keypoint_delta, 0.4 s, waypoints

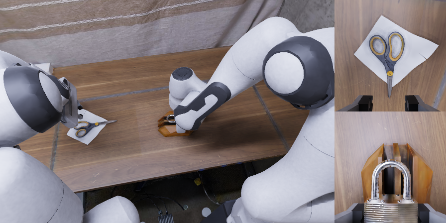R 53 800 494, 1 100 0, -3 0 100, 52. L -375 755 495, 30 95 8, -27 1 96, 36. Camera 889, 0 84 55, 100 0 0

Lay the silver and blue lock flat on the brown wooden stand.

R492517509500500505499500496 L500498500497501505500501497
